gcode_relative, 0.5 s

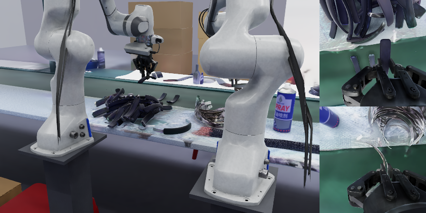R 597 -165 125, -22 -15 -96, 2 99 -16, 13. L 529 269 139, 15 6 -99, 10 99 8, 24. Camera -784 -407 449, 87 39 -30, 41 -91 0

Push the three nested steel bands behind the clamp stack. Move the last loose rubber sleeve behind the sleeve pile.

T1 G91 G1 X20.2 Y-11.6 Z-45.7 A-5.4 B0.7 C-3.7 S0.1
T2 G91 G1 X34.4 Y21.4 Z-33.3 A-1.7 B-0.5 C2.6 S0.5
